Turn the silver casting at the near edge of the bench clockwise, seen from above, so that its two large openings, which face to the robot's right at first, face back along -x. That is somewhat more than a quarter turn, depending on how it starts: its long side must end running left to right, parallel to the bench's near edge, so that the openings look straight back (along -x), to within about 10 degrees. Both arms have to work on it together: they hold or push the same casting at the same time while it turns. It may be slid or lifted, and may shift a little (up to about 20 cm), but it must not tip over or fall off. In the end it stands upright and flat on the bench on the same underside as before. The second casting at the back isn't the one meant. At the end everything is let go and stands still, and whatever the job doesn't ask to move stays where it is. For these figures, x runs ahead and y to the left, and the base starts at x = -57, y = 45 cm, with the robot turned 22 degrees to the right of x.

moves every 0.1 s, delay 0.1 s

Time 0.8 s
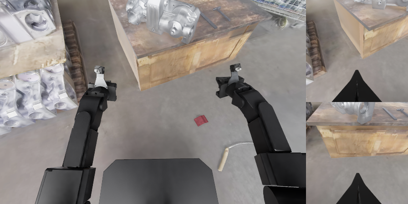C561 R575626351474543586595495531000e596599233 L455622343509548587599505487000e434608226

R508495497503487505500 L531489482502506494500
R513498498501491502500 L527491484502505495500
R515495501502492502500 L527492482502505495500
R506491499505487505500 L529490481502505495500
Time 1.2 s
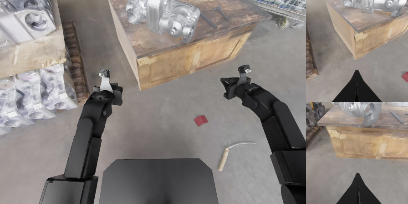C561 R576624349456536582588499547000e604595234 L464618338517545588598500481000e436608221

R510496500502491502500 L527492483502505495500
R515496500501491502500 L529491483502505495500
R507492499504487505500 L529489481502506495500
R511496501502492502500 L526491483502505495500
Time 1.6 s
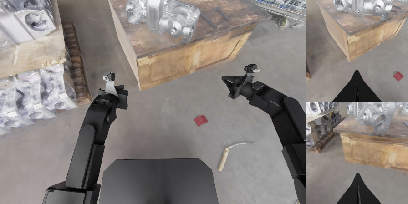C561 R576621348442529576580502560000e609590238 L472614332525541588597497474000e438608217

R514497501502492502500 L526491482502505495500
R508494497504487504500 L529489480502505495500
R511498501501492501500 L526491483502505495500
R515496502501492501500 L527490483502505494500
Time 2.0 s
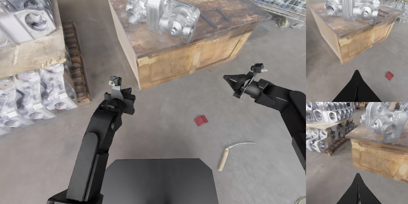C561 R578618348429521567569502572000e615584247 L481610326533537587594493468000e440607212

R508494497503486505500 L528488481502505494500
R512497501501492502500 L525491482501505495500
R515495503502494501500 L525491483501505495500e502499492
R509497496502490503500 L523490485502504496500e499499494
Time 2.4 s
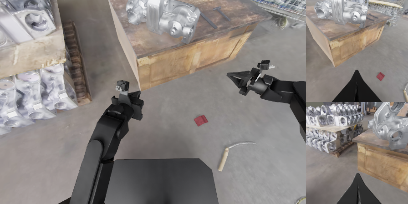C561 R579615347418512555556502583000e618577255 L490605321540532586592488462000e442607209

R510498500501491502500 L524491482502505496500
R511496503501496500500 L514497488500503497500
R510499500500497500500 L511498490500502498500
R507500496500495501500 L512496491501503498500
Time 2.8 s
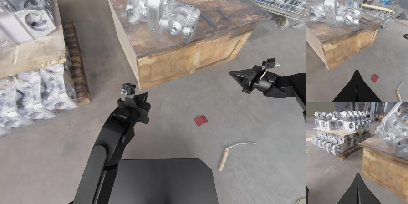C561 R581614347413508548548501588000e619572262 L495603317544529585590486458000e442607207

R507500498500495500500 L513497489500503498500
R508495501501497500500 L511498491500502498500
R508498500500498499500 L511497492500502498500e497499498
R508500499500498499500 L511497492500502498500e497500499
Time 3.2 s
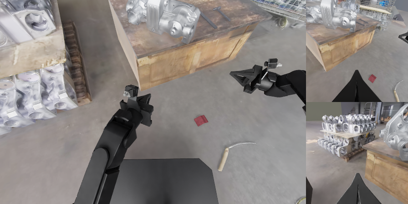C561 R581613347410506543543500590000e619569265 L498602315547528584589485456000e442607206

R507499499500498500500 L510497492501502498500
R508497500501498500500 L506498494
R508499500500498499500 L506501493499502499500
R507500500 L505501495
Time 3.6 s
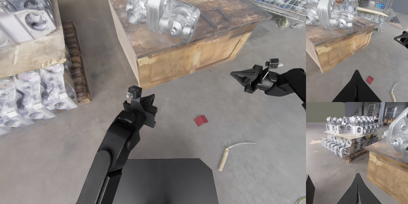C561 R581612347408504539539500592000e619567268 L500600313548525584587484454000e442607206

R507499500 L503502496
R506499499 L502502496
R506499499 L502502496
R504500499 L502502496
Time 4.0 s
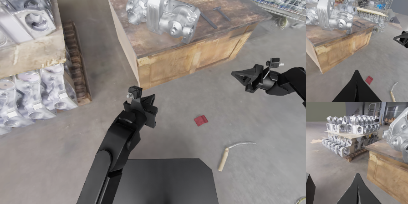C561 R583612347408505540540500592000e619567269 L500600313549525584587484454000e442607206

L502502496
L501502497
L500502499
L500501499
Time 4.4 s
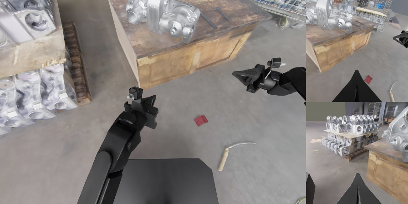C561 R583612347408505540540500592000e620566269 L501600313549526583587483454000e442607206

hold
B505501500
B510501500
B515502499
B519502499
B521502499
B521503499
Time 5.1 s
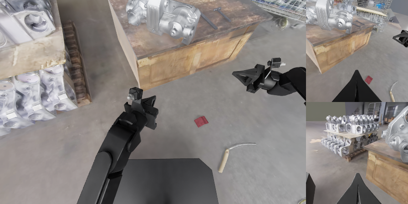C561 R583612347408505540540500592000e620566269 L501601312549526583587483454000e442606206

B521503499
B521503499
B521503499
B521503499
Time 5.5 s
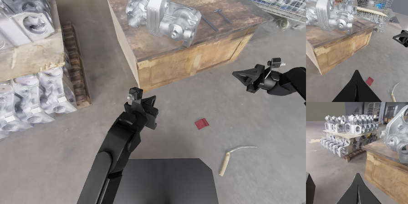C561 R583612347408505540540500592000e620566269 L501601312549526583587483454000e442606206

B521503499
B521503499
B520503499
B520503499
